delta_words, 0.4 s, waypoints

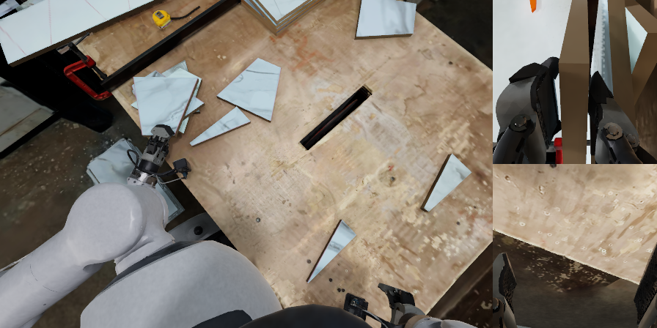R 327 604 -206, 9 100 -4, 30 1 95, 95. L -247 674 273, 34 1 94, 0 100 -1, 18. Camera 755, 0 97 24, 100 0 0

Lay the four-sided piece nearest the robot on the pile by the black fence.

R right 0 tipaway 0 close 1 L down 11 near 2 cw 1 close 18
